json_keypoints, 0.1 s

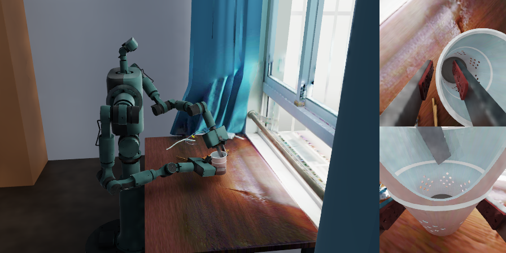R 456 -182 78, 90 37 -21, 38 -92 0, 78. L 492 -158 127, 33 -38 -86, -75 -66 0, 24. Camera 83 -1767 889, 13 93 -34, 99 -14 0
{"right": {"points": [348.1, -227.2, 103.0, 437.6, -136.8, 77.7, 475.3, -227.6, 78.0]}, "left": {"points": [452.4, -112.8, 230.3, 475.6, -172.6, 126.5, 509.0, -143.4, 126.6]}}

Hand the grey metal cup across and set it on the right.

{"right": {"points": [348.3, -228.4, 99.5, 441.4, -146.3, 75.2, 472.1, -219.8, 75.3]}, "left": {"points": [452.6, -113.0, 232.9, 476.1, -172.1, 128.9, 509.0, -143.4, 129.1]}}
